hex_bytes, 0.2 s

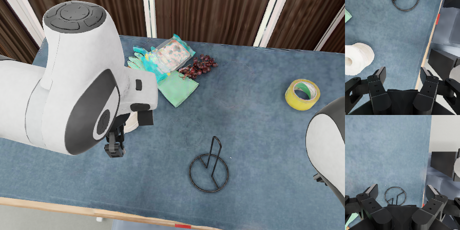R 296 535 202, 0 100 1, -11 1 -99, 85. L -114 546 252, -1 100 0, 7 0 -100, 60. Camera 844, 0 87 49, 100 0 0

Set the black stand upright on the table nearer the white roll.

8008008008008008000049748137FF7FF7FC7534B4
